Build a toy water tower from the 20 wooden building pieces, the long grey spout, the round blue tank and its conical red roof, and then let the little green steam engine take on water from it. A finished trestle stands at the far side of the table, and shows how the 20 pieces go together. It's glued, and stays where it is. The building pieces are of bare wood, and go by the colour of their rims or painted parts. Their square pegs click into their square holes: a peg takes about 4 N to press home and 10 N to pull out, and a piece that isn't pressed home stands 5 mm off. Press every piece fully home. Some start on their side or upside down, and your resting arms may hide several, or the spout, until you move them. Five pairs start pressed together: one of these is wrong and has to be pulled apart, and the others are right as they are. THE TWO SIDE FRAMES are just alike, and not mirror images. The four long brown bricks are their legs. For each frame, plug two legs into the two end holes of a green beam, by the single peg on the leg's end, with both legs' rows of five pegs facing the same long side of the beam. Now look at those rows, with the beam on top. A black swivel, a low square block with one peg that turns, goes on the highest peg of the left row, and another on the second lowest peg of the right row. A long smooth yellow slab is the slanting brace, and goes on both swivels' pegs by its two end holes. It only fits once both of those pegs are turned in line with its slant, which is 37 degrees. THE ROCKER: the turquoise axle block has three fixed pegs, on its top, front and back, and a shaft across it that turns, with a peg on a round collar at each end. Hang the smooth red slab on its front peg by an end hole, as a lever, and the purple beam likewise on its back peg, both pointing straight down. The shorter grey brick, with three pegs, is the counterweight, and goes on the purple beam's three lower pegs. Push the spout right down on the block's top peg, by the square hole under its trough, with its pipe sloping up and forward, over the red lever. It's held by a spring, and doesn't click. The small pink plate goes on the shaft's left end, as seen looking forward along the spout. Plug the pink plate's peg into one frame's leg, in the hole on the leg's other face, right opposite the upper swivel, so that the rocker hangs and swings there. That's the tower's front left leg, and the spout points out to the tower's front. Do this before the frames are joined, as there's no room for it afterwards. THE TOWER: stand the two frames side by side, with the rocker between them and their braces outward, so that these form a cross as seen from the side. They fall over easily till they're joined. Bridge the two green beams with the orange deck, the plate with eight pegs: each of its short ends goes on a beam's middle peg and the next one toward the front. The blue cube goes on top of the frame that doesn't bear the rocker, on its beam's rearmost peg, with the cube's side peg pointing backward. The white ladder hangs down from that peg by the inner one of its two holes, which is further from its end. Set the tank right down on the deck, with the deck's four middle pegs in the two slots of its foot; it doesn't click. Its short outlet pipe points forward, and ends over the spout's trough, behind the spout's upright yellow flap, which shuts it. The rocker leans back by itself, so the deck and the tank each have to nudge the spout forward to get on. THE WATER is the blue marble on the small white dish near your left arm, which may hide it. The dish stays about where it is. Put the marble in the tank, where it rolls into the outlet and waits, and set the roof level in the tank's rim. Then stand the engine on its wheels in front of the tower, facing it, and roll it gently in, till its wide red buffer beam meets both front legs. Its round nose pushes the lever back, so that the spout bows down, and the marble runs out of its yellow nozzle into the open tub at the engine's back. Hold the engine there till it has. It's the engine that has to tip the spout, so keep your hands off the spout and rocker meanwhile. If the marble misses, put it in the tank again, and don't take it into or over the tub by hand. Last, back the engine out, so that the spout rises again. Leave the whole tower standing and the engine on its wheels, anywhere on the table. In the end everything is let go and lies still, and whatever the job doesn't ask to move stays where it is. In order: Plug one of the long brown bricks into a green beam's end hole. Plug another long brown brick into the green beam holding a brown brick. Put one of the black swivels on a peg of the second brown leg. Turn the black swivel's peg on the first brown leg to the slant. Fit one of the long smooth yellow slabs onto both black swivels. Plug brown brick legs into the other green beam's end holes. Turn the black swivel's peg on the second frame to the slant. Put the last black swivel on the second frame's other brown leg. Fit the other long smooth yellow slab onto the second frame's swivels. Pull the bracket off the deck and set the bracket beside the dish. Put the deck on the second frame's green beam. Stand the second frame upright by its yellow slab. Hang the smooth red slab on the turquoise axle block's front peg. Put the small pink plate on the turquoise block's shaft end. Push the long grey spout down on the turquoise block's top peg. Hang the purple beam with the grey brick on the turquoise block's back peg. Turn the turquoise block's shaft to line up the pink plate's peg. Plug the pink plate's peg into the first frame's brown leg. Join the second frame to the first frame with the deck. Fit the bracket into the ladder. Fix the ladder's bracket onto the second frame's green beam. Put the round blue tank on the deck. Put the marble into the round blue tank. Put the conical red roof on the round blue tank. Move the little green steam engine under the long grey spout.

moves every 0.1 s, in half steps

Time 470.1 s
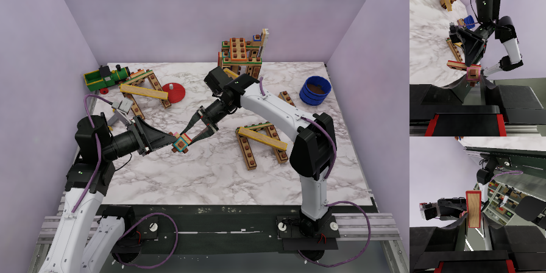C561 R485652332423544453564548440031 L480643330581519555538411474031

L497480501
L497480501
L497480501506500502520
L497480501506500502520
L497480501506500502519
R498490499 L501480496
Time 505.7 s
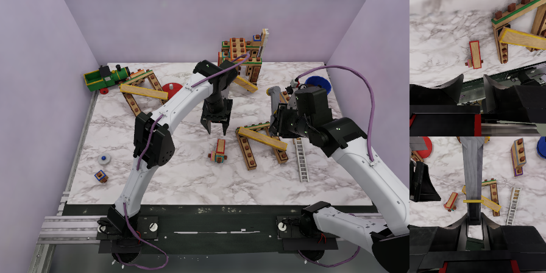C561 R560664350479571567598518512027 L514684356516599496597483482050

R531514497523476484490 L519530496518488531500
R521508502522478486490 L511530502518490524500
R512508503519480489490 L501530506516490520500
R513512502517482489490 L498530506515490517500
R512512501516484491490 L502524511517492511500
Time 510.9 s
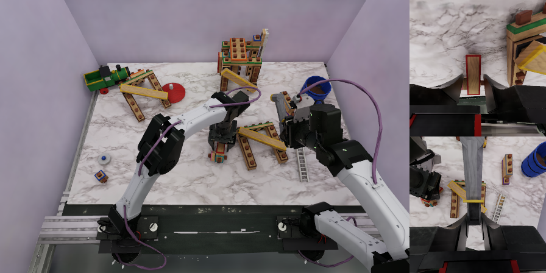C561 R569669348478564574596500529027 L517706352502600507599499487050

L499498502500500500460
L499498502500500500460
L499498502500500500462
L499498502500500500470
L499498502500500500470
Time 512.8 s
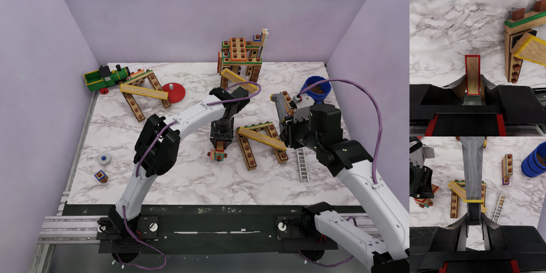C561 R569669348478564574596500529027 L516698351503600507600498492031

L440428489491448496490
L433450485488442497490
L432470476484442499490
R472500513508492498490 L441484473481446499490
R445502526518486498490 L450488474483448501490
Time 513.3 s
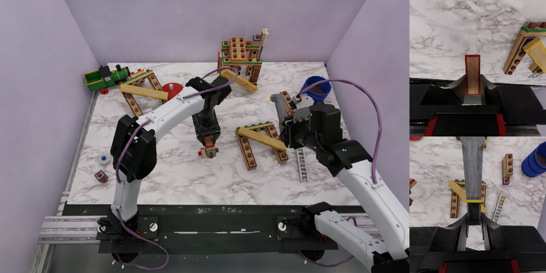C561 R568670348477564573595500531027 L504687349504600504597495523031

R431500536526482498490 L461490479486456500490
R419488540533482501490 L462490477486458500490
R417474546540484505490 L461490479487458498490
R416464543542484506490 L461492479487458498490
R412464535544484510490 L459492478487458501490
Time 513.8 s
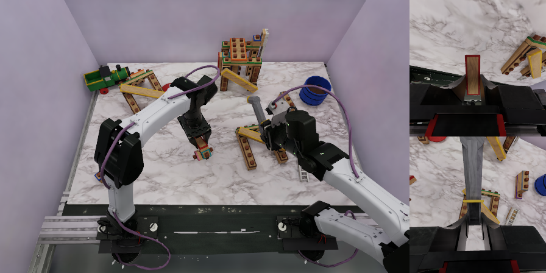C561 R552674351466556576589495545027 L497684345506600501589494545031

R410460527544486510490 L462492477487458501490
R409458521544486513490 L465496477486460500490
R408454511543486514490 L469492470486460500490
R410452505543488519490 L474488466486460500490
R413450497542488520490 L478486464484462502490
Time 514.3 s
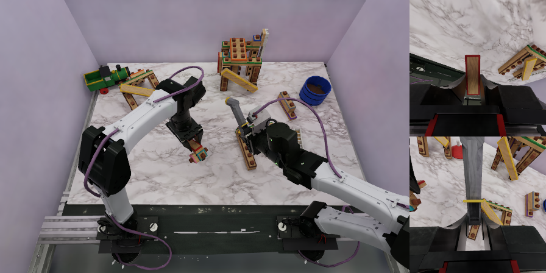C561 R535674350453541578583490555027 L492681341508600499577495564031

R413448486539488524490 L486492471487472501490
R418446479538488525490 L492500480488480504490
R422444472537490527490 L496508488488488504490
R428442464535490530490 L498512492489492505490
R433442456533490534490 L498512492491494503490
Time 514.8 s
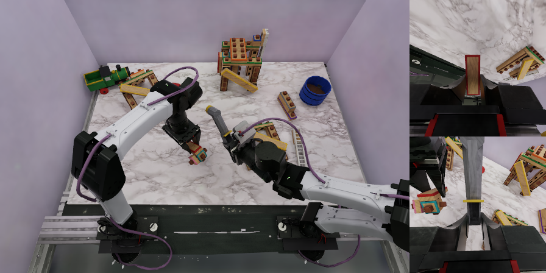C561 R519673342440524576576489564027 L491678338509600498571495570031

R440442453530490534490 L497512493491496503490
R447440450527492535490 L497512493491498503490
R457442452523494534490 L497512493491498503490
R467444456519496532490 L497512493492498504490
R477448466516498530490 L498512496492498504490
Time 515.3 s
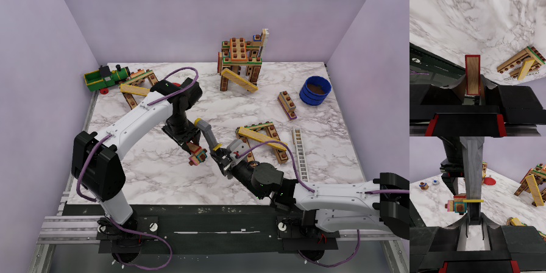C561 R509669331430507571571492570027 L491678337509600496571496571031

R485452476514500526490 L498512499495498504490
R486462481511500524490 L500510500
R487470484508500520490 L501504503
R486476486508498517490
R487476487508498517490
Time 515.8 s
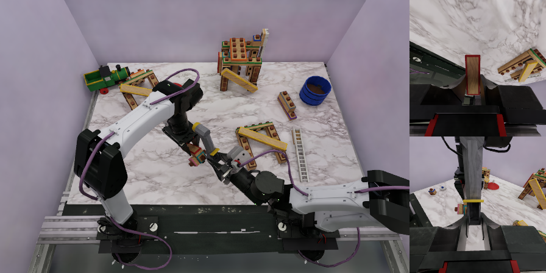C561 R506668327429499570570495571027 L491680337507600494570499571031

R487476487508498517490
R486476486508498517490
R486476486507498514490
R492476490506498513490
R496474495507500512490
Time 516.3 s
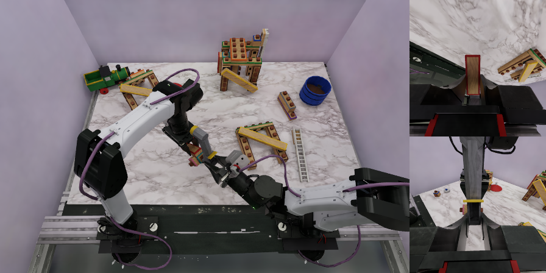C561 R504668325427495568569498573027 L491680337507600494570499571031

R499476497505500511490
R499480497504500508490
R499482497504500505490
R499484497504500505490
R499484497504500505490
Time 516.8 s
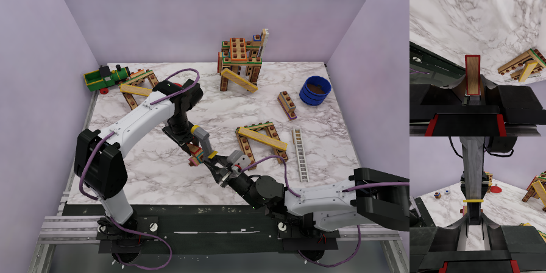C561 R504667324427493568569498573027 L491680337507600494570499571031

R499486497
R500490500
R500496500
hold
hold
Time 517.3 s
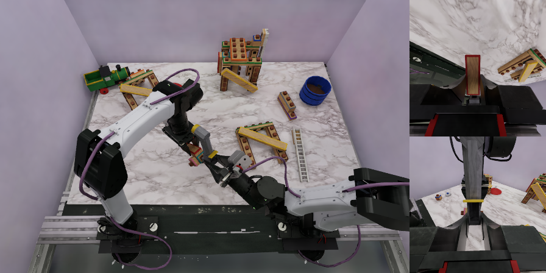C561 R504665324428491568569498573027 L491680337507600494570499571031

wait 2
R501506498499502502490
R502512497 L500500500
R502514497501502503490
R501516503
R496514509
R495508511
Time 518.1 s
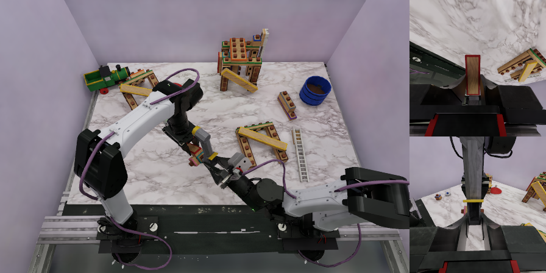C561 R503667324428490569569499572027 L491680337507600494570499571031

R495508511
R495506511
R495504511
R495504511
R496502509
